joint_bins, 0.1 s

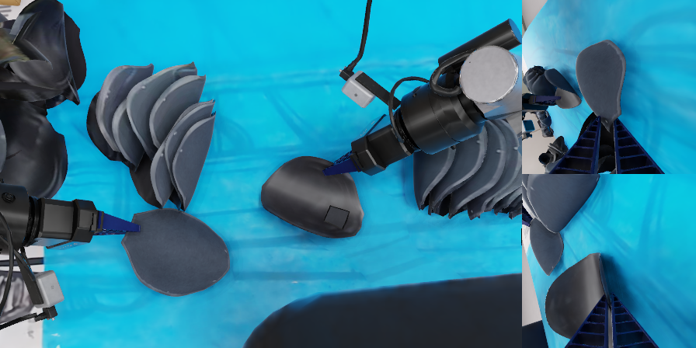R joints -39 -35 25 -67 -88 78 -118, 373 -95 38, -5 73 -68, 58 -54 -62, 6. L joints -30 69 -50 -80 -48 -60 109, 304 207 59, -9 -75 -66, 7 65 -75, 18. Camera 139 35 849, 28 -3 -96, -10 -99 0

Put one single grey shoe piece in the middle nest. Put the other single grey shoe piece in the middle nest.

128 128 128 127 128 128 128 0 119 123 126 136 125 114 134 0
